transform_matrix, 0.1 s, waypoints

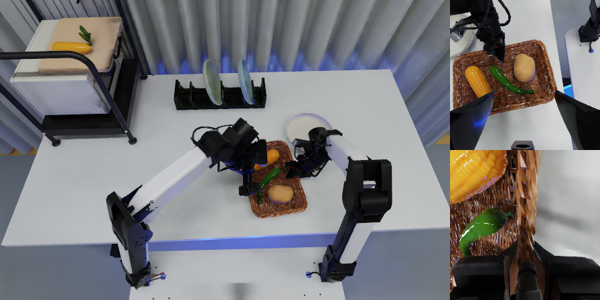R 321 -212 31, -8 49 -87, 12 -86 -50, 9. L 242 -73 217, 2 -54 -84, -100 4 -4, 82. Camera -102 19 947, 51 1 -86, -2 -100 -2
right matrix: 0.990 0.118 -0.082 0.321 0.143 -0.860 0.489 -0.212 -0.013 -0.496 -0.868 0.031; gripper: 0.009
left matrix: -0.052 -0.999 0.016 0.242 -0.843 0.035 -0.536 -0.073 0.535 -0.042 -0.844 0.217; gripper: 0.082

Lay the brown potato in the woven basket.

right matrix: 0.989 0.125 -0.079 0.322 0.147 -0.881 0.450 -0.218 -0.014 -0.457 -0.890 0.027; gripper: 0.000
left matrix: -0.046 -0.999 0.024 0.242 -0.846 0.026 -0.532 -0.072 0.530 -0.044 -0.847 0.217; gripper: 0.083
